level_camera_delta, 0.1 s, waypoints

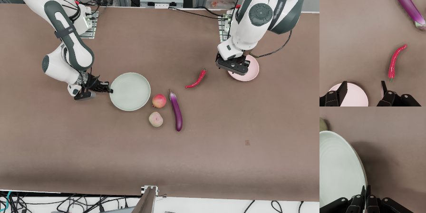R -266 972 412, 55 84 0, -83 55 5, 5. L 322 801 455, 4 100 1, -91 3 42, 63. Camera 1051, 0 95 32, 100 0 0

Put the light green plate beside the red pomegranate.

R509497523498500500495 L473531529498497502499
